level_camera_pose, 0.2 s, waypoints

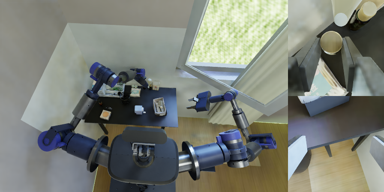R 366 1137 588, -62 76 21, 33 0 94, 65. L 4 1210 828, 29 91 29, 72 -1 -69, 21. Camera 1301, 0 86 50, 100 0 0
R591784397438576521533500594065 L501803457529591529572499431021

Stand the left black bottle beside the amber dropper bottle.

R591784397439576521533500594065 L493794454524591533582499442009
